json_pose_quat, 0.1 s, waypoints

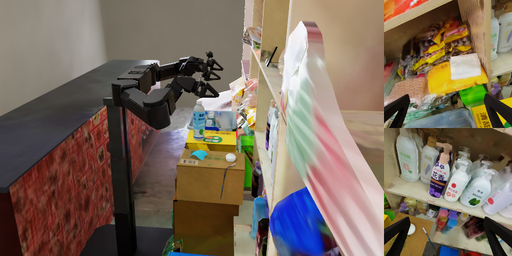R 422 -218 558, 93 3 -37, 14 -95 28, 99. L 426 224 571, 95 0 -32, -11 -94 -32, 99. Camera 488 -1763 964, -10 93 -34, 99 11 0
{"right": {"position": [0.422, -0.218, 0.558], "rotation": [0.080, 0.815, 0.139, 0.556], "gripper": 0.099}, "left": {"position": [0.426, 0.224, 0.571], "rotation": [0.099, -0.799, 0.138, -0.576], "gripper": 0.099}}

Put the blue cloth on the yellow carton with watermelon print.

{"right": {"position": [0.412, -0.205, 0.528], "rotation": [0.040, 0.840, 0.235, 0.487]}, "left": {"position": [0.406, 0.220, 0.554], "rotation": [0.059, -0.799, 0.168, -0.574]}}
